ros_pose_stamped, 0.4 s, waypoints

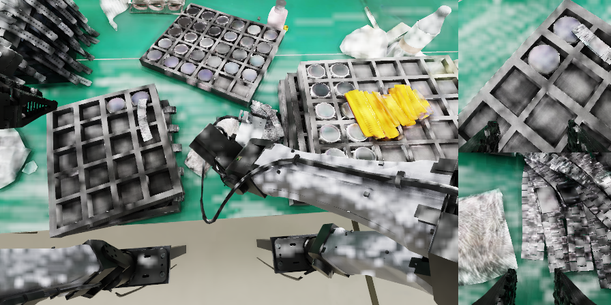R 281 -80 54, 66 -25 -71, -36 -93 -1, 28. L 334 349 196, 53 -40 -75, -59 -81 1, 48. Camera 51 -2 547, 38 -6 -92, -7 -100 3
right_pose: {position: {x: 0.2810, y: -0.0802, z: 0.0539}, orientation: {x: 0.909, y: -0.170, z: 0.376, w: 0.066}}
right_gripper: {position: 0.0281}
left_pose: {position: {x: 0.3344, y: 0.3491, z: 0.1961}, orientation: {x: 0.889, y: -0.289, z: 0.335, w: 0.113}}
left_gripper: {position: 0.0475}

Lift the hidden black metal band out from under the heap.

right_pose: {position: {x: 0.2938, y: -0.0777, z: 0.0379}, orientation: {x: 0.906, y: -0.169, z: 0.384, w: 0.055}}
right_gripper: {position: 0.0110}
left_pose: {position: {x: 0.3345, y: 0.3494, z: 0.1959}, orientation: {x: 0.889, y: -0.289, z: 0.335, w: 0.113}}
